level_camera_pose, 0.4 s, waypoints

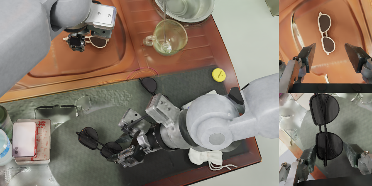R 150 758 129, -43 90 -5, 40 24 88, 53. L 57 745 426, 21 93 31, -8 33 -94, 53. Camera 857, 26 91 34, 96 -27 0
R537690282457590495540524588053 L514686357521593531492533406053

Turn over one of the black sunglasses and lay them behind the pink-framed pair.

R542674289434575491548551571011 L521673346550575543479558422063
